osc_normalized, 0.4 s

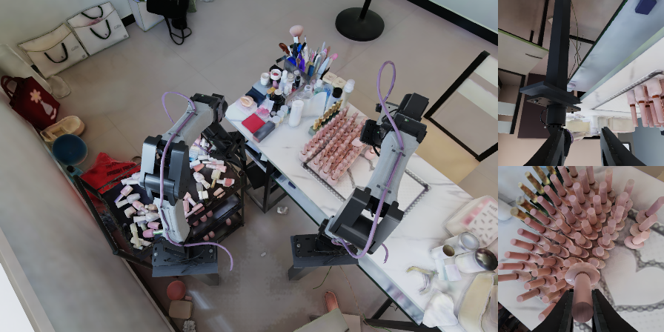R 282 -370 337, 54 -4 -84, -31 -94 -15, 12. L 257 28 260, -34 -54 -77, 85 -52 -1, 25. Camera -176 21 1067, 46 -2 -89, -6 -100 -1

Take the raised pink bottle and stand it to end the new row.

[0.030, -0.186, -0.231, -0.031, 0.205, -0.386, 1.00, 0.000, 0.000, 0.000, -0.002, -0.004, 0.005, 0.45]
